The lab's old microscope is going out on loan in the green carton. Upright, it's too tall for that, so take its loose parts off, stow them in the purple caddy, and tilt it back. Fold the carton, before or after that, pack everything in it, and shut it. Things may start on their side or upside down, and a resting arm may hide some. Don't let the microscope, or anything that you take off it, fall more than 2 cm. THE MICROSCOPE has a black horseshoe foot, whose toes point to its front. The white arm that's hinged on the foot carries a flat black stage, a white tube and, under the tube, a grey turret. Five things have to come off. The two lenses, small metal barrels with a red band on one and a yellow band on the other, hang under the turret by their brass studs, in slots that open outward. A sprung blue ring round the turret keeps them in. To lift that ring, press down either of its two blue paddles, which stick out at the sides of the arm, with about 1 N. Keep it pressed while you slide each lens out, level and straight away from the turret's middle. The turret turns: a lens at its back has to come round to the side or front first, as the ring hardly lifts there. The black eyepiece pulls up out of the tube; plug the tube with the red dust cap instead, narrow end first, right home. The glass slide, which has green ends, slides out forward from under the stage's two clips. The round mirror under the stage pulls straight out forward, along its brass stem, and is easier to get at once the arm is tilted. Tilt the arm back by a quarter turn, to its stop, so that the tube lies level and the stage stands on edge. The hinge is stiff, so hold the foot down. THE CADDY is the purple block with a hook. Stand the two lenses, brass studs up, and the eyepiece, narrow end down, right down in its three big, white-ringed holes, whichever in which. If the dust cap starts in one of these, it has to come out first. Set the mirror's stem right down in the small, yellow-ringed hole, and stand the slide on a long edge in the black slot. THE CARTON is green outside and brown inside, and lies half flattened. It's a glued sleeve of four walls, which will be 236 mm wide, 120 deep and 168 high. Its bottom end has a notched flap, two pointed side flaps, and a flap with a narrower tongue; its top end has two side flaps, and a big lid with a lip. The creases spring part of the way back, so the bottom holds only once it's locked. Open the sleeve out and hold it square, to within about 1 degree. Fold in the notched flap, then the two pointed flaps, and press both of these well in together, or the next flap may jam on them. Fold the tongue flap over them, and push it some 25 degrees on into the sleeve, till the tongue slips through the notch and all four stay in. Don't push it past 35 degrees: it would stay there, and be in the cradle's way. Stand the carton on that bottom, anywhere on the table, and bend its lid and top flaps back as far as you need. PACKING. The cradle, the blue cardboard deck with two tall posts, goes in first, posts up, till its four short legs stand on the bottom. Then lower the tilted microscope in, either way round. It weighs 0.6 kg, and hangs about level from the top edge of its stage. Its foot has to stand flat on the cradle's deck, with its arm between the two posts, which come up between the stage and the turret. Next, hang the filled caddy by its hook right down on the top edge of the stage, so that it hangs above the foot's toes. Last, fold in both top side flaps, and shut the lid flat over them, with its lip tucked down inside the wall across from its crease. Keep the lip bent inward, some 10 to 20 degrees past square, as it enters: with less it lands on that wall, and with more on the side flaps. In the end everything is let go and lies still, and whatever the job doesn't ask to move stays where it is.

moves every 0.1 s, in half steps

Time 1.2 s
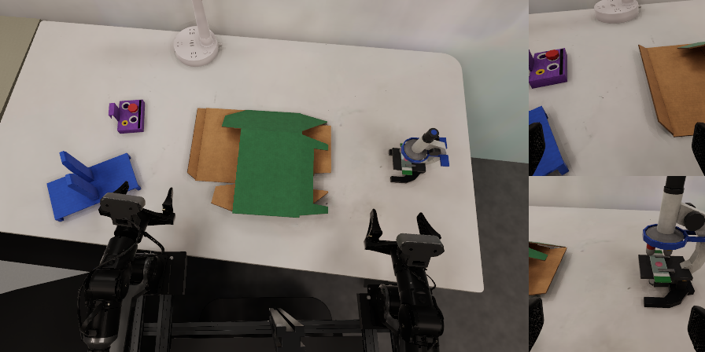C570 R574686291500532595600507497100 L435688308506536593599509490100

L512510499492500487460
L524518497483498474460
L532524494475498463463
L538526494473496457482
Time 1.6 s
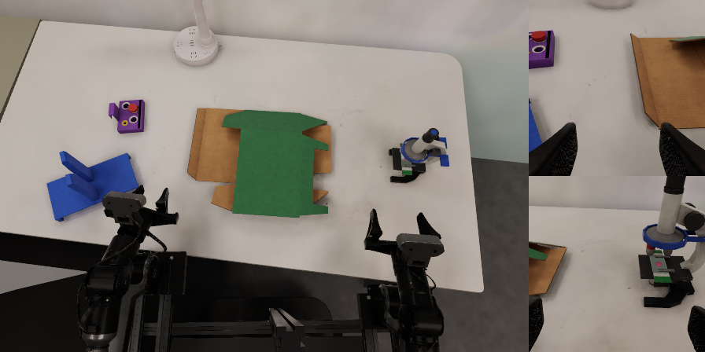C570 R574686291500532595600507497100 L438692307510543590599497491052

L538520494475494457493
L539514493475494457500
L539510493475492457500
L538510494473490457500
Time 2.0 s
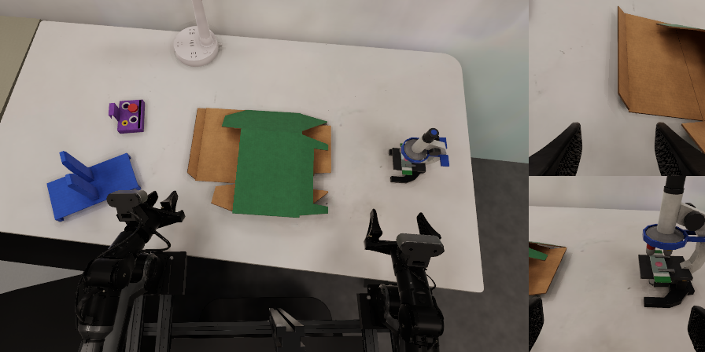C570 R574686291500532595600507497100 L443695306517552584597477495048

L537510492473490457500
L537508492471488459500
L537506492471488459500
L539506493471488461500
